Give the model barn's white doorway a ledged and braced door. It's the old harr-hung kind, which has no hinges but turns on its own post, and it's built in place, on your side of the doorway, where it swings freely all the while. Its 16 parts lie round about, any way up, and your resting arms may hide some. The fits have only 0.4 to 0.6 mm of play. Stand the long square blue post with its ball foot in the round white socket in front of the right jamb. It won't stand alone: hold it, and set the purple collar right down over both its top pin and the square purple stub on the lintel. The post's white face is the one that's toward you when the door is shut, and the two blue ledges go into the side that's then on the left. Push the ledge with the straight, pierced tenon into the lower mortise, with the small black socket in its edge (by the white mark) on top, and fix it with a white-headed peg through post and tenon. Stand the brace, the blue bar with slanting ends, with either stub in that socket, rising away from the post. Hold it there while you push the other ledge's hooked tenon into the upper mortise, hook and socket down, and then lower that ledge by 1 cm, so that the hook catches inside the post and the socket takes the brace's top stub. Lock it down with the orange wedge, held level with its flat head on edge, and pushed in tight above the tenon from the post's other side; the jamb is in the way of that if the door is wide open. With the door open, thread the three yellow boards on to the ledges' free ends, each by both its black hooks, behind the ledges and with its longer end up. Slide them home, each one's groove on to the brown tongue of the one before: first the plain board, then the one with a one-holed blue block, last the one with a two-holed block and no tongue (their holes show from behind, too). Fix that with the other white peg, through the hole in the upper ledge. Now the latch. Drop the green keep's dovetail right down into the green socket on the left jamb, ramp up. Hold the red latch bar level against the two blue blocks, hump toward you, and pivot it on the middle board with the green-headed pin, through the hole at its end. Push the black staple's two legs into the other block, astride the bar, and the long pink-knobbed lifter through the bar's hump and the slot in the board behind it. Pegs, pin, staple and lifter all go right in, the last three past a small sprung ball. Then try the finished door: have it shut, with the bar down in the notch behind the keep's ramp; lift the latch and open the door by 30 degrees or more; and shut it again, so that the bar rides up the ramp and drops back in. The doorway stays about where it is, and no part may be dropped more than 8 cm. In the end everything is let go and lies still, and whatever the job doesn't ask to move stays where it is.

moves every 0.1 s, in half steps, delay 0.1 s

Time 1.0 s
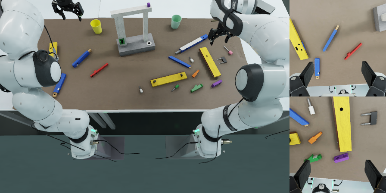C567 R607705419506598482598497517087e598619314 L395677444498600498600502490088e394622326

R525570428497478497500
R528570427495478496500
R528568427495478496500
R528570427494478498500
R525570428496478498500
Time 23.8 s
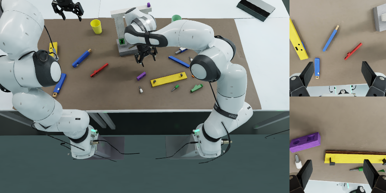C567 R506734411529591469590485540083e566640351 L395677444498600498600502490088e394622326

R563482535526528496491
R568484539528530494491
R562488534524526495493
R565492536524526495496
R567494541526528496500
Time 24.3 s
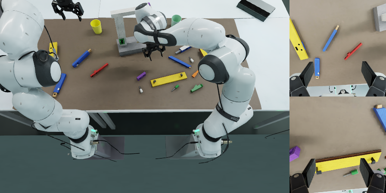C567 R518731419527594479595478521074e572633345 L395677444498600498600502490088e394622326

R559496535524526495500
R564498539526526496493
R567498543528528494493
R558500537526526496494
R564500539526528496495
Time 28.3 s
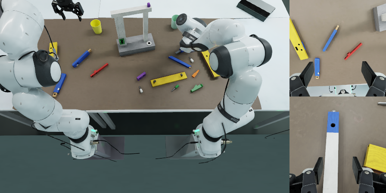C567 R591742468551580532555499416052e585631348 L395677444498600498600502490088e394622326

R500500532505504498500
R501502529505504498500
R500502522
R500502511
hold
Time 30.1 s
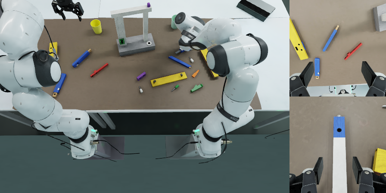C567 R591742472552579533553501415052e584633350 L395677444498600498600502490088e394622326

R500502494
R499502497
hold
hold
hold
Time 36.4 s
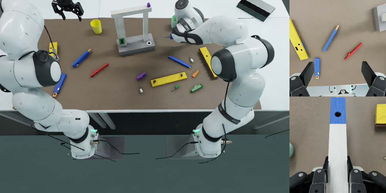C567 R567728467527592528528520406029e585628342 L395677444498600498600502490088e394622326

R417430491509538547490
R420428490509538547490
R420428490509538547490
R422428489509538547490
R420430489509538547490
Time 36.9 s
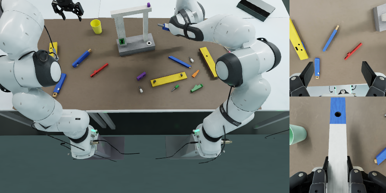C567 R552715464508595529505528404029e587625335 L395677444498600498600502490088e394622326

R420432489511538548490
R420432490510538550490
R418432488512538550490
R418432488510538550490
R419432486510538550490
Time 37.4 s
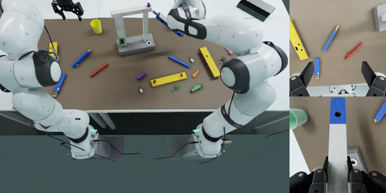C567 R537702460488594533478530407029e588622328 L395677444498600498600502490088e394622326

R417430485510538550490
R419430486510538550490
R419428486510538550490
R422436489510538550490
R424442495509538551490
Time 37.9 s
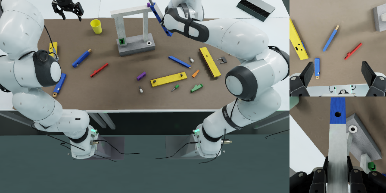C567 R521688456470586542453525415029e590620322 L395677444498600498600502490088e394622326

R434476514509538551490
R441506532509538551490
R451538551508538549490
R455560566506538548490
R465556563504530536490
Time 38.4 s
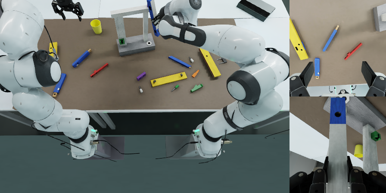C567 R508686456455571554430510429029e588620321 L395677444498600498600502490088e394622326

R472562562506524526490
R481558557507518520490
R485552552506516518490
R489540547505512513490
R492532544505510509490
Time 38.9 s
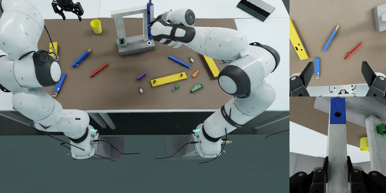C567 R504698460452565559424501436029e583623328 L395677444498600498600502490088e394622326

R499526545506510507490
R501522544506510507490
R502522542505508504490
R502520542505508504490
R504520543503508503490
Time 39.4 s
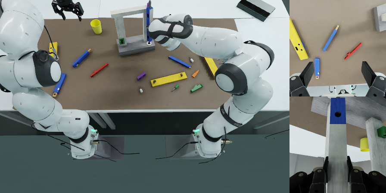C567 R503702460451564559423501436029e581624330 L395677444498600498600502490088e394622326

R504522543503510503490
R504520543503510503490
R503514540505510504490
R503510540505508504490
R503504540505508504490
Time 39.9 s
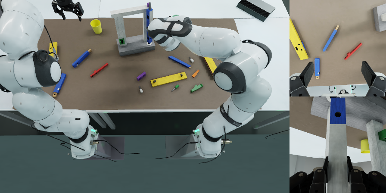C567 R503705460451564559423501436029e581625332 L395677444498600498600502490088e394622326

R505502541503508503490
R505504539503510503490
R505504539503510503490
R503506534501508503490
R500506526
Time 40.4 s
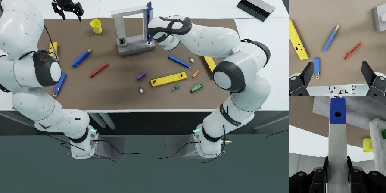C567 R504705464452563561422501438029e580625334 L395677444498600498600502490088e394622326

R498502514
R500498504
R501494498
R502494496
R502494496
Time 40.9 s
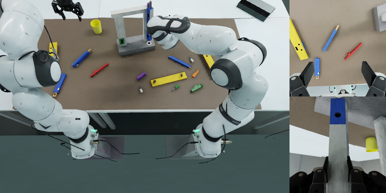C567 R503706466452562562421500439029e579627336 L395677444498600498600502490088e394622326

R502494496
R502494496
R502494496
R502494496
R502494496
R502496496
R502498494
R502500494
R500504494
R500506494
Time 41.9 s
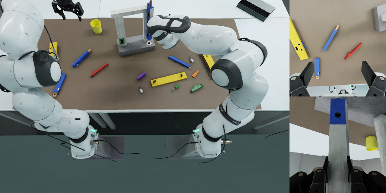C567 R503705466452562562421500439029e580626336 L395677444498600498600502490088e394622326

R500506494
R500506494
R500506494
R500506494
R502504496
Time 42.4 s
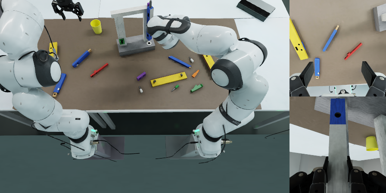C567 R503705466452562562421500439029e580626336 L395677444498600498600502490088e394622326

R502502496
hold
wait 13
R500506500
R500514500
R500514500
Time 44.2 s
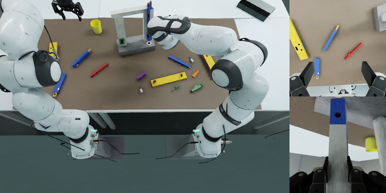C567 R504706465452562562421500439029e580626335 L395677444498600498600502490088e394622326

R499518502
R500520504
R501518507
R502520510
R502522512
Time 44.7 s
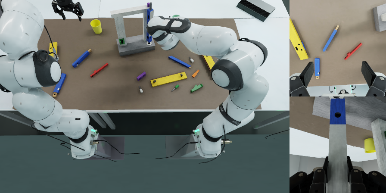C567 R504707464452563561421499439029e580626335 L395677444498600498600502490088e394622326

R500522511
R499522513
R498518514
R499516517
R499512517
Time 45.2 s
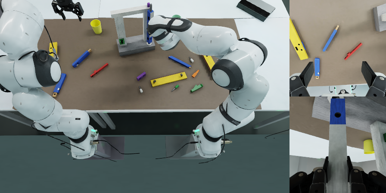C567 R504709463451563561422499438029e580626336 L395677444498600498600502490088e394622326

R499512517
R499512517
R497510518
R495504517
R494500515
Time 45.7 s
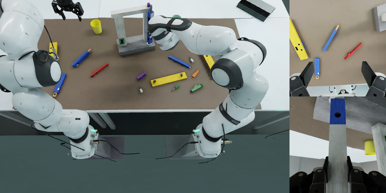C567 R504711464452563561421500439029e580627337 L395677444498600498600502490088e394622326

R495498511
R498496504
R500496500
R502496496
R502498496
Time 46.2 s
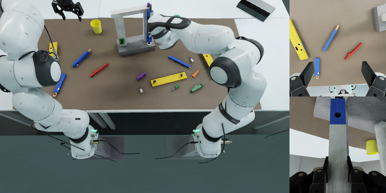C567 R503711466452562562421500439029e579628339 L395677444498600498600502490088e394622326

R502498496
R502498496
R502498496
R502498496
R502498496
R502498496
R502502496
R502504496
R502508496
R502510496
R501512498
R502514501
R502514501
R500516504
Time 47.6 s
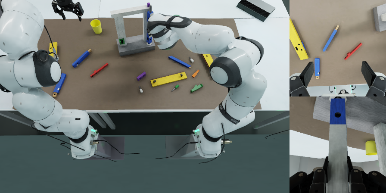C567 R504712464452562562421500439029e579628339 L395677444498600498600502490088e394622326

R500516506
R499518508
R499518508
R499518508
R499518508
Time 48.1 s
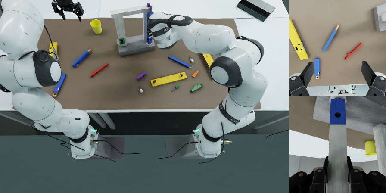C567 R504712464452562562421500438029e579628339 L395677444498600498600502490088e394622326

R499518508
R498518510
R499518508
R500516506
R500508504
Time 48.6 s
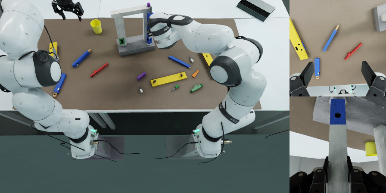C567 R503714465452562562421500439029e579628340 L395677444498600498600502490088e394622326

R501506503
R501506503
R501506503
R501506503
R501506503
R501506503
R502506501
R502506501
R502506501
R502506501
R502506501 L522516490504494502500
R500506500 L545534480506490502500
R501506498 L568550467510484502500
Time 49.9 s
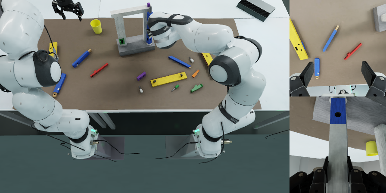C567 R503714465452562562421500439029e579629341 L396677444498600498600502491088e395622326

R501506498 L556542465507488503500
R501506498 L554542453509486504500
R501506498 L552540448511484505500
R501506498 L557546446513482505500
R501506498 L543536453511488505500
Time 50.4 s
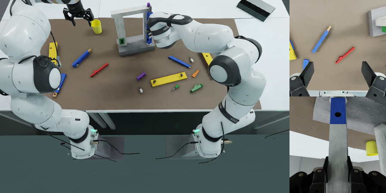C567 R503714465452562562421500439029e579629341 L408686441498600502600502500088e396621321

R501506498 L544540451510488506500
R501506498 L546544452510484506500
R501506498 L553550451512482507500
R501506498 L539538458510486506500
R501506498 L540540456512486507500
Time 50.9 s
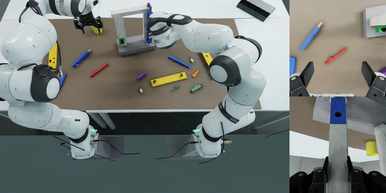C567 R503714465452562562421500439029e579629341 L419694435497600506600503509088e397620314

R501506498 L540540456512484507500
R501506498 L550548453514482508500
R501506498 L537536459512488507500
R501506498 L539538458512488507500
R501506498 L539538458512486507500
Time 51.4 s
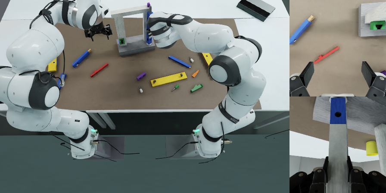C567 R503714465452562562421500439029e579629341 L431702430494599511598504517088e399619309

R501506498 L549544455514482508500
R501506498 L535534463512486507500
R501506498 L538536461512486507500
R501506498 L539538462515484506500
R501506498 L547544459515482506500
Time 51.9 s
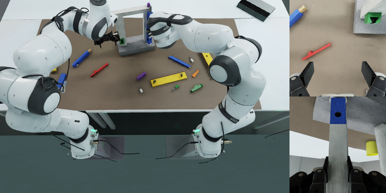C567 R503714465452562562421500439029e579629341 L441709425492599514597504526088e400619307

R501506498 L534534464513488505500
R501506498 L535534463512488507500
R501506498 L539536464515486506500
R501506498 L548544462515482506500
R501506498 L536534470513486505500
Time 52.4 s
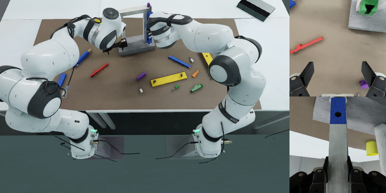C567 R503714465452562562421500439029e579629341 L452717419488597520593504535088e402620306

R501506498 L541540469511486505500
R501506498 L546544473511486505500
R501506498 L557552472513484505500
R501506498 L545544480509488504500
R501506498 L550548478509488504500
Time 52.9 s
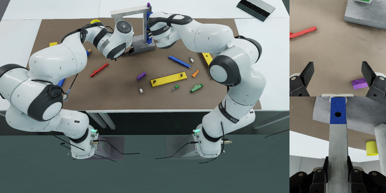C567 R503714465452562562421500439029e579629341 L462724412484596524590504544088e404620307

R501506498 L555548477510486502500
R501506498 L565552475512484503500
R501506498 L552542480510488502500
R502506496 L557540478508488501500
R502506496 L562540480510486502500
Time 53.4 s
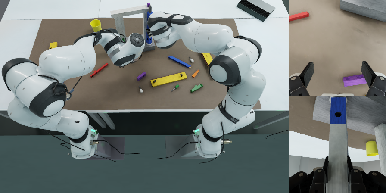C567 R503714465452562562421500439029e579629341 L471732406480594528586503551088e407620312

R502506496 L570538482510484502500
R502506496 L561534484507488503500
R502506496 L556530486506488502500
R502506496 L546524493505490504500
R502506496 L542520493505490504500
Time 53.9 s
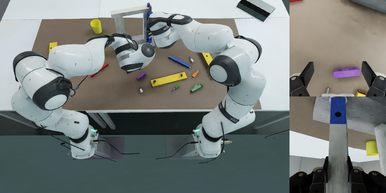C567 R503714465452562562421500439029e579629341 L481738402477592531582501557088e410622319

R502506496 L537518494503490503500
R502506496 L533516494504492502500
R502506496 L527514498504494502500
R502506496 L522512498505494504500
R502506496 L520510500505494504500
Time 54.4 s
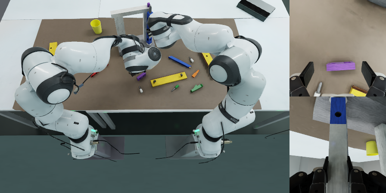C567 R503714465452562562421500439029e579629341 L486740400476592532580500560088e412623324

R502506496 L522508498505494504500
R502506496 L522508498503494503500
R502506496 L517508501
R502506496 L511506505
R502506496 L508504506
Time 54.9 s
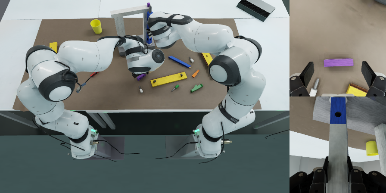C567 R503714465452562562421500439029e579629341 L489741399475591532578500562088e413624326

R502506496 L506502507
R502506496 L504500506
R502506496 L504500506
R502506496 L505502504
R502506496 L504504502
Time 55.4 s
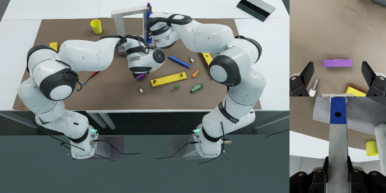C567 R503714465452562562421500439029e579629341 L489741399473591532578500563088e414625328

R502506496 L504504502
R502506496
R502506496
R502506496
R502506496 L498496499
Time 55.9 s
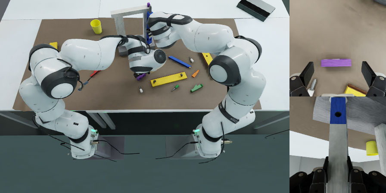C567 R503714465452562562421500439029e579629341 L490742399473591532578501563088e414625329

R502506496 L498498499
R502506496 L498498499
R502506496 L498498499
R502506496 L498498499
R502506496 L496520498
R502506496 L496536498
R502506496 L497550497
R502506496 L498548495
R502506496 L499548493
R502506496 L500544496
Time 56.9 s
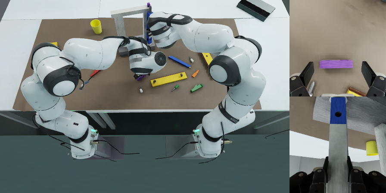C567 R503714465452562562421500439029e579629341 L490747399472590533577501563088e415627332

R502506496 L499540497
R502506496 L498536499
R502506496 L496534498
R502506496 L496532498
R502506496 L496532498
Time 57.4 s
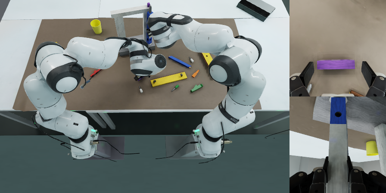C567 R503714465452562562421500439029e579629341 L490751399472590532577501563088e416628335

R502506496 L496532498
R502506496 L497526497
R502506496 L497520497
R502506496 L497516497
R502506496 L496512498
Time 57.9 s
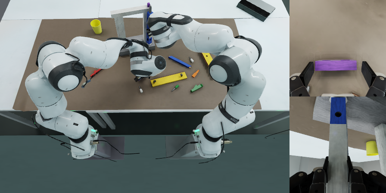C567 R503714465452562562421500439029e579629341 L490754399472590532577502563088e417629337

R502506496 L496512498
R502506496 L496510498
R502506496 L496506498
R502506496
R502506496
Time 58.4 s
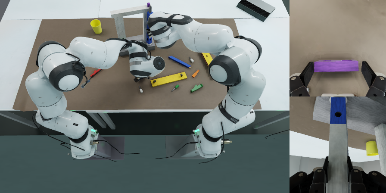C567 R503714465452562562421500439029e579629341 L490756399473591532578501563088e417629337

R502506496 L499496502
R502506496 L499496502
R502506496 L497496501
R502506496 L497496501
R502506496 L497496501
R502506496 L497496501
R502506496 L497496501
R502506496 L499496502
R502506496 L500496500503502499460
R502506496 L500496500503502499460
R502506496 L498496499502500501460
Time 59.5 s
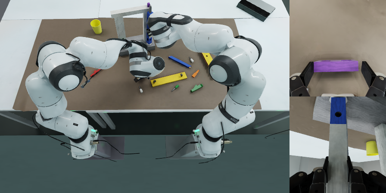C567 R503714465452562562421500439029e579629341 L490756399474591533578500563071e417629337

R502506496 L496498498500500500460
R502506496 L496498498500500500460
R502506496 L496500498500500500460
R502506496
R502506496
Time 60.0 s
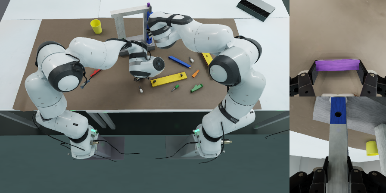C567 R503714465452562562421500439029e579629341 L490755399474591533578500563071e417629336

R502506496
R502506496
R502506496
R502506496
R502506496
R502506496
R502506496
R502506496
R502506496
R502506496
R502506496
R502506496
R502506496
R502506496
R502506496
R502506496 L500470500
R502506496 L500440500
R502506496 L502412496
R502506496 L499394491498500499490
R502506496 L501382455492494488490
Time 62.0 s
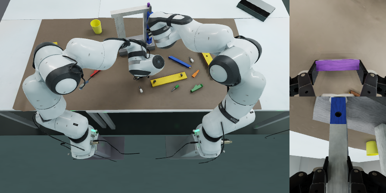C567 R503714465452562562421500439029e579629341 L490748399475591534577498564071e414626329

R502506496 L503378421488488478490
R502506496 L499382398485482468490
R502506496 L495386387487482462490
R502506496 L491392407489480459490
R502506496 L493396428489480459490
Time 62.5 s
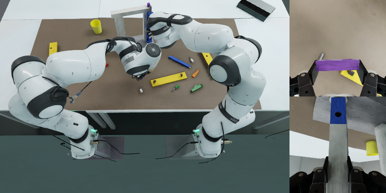C567 R503714465452562562421500439029e579629341 L494726384492597521566489574071e407621307

R502506496 L497400471490480457490
R502506496 L505406504486480455490
R502506496 L513414547482482454490
R502506496 L520422578480482455490
R502506496 L528424600480482455490
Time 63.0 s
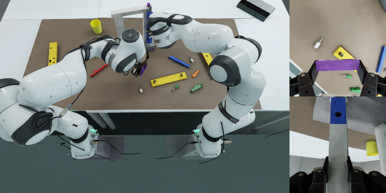C567 R503714465452562562421500439029e579629341 L492707387517597517547477585071e399620292

R502506496 L538420613478484454490
R502506496 L547420621479484452490
R502506496 L552422630477484451490
R502506496 L554424635477484451490
R502506496 L553424639477486451490
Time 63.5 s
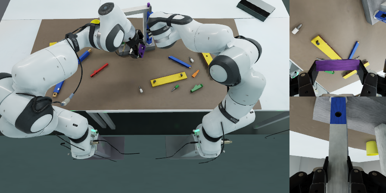C567 R503714465452562562421500439029e579629341 L493691408543589514523474594071e399620300

R502506496 L554422641479486452490
R502506496 L552420641479486452490
R502506496 L553420639479486452490
R502506496 L551418638479488450490
R502506496 L551416638479488450490
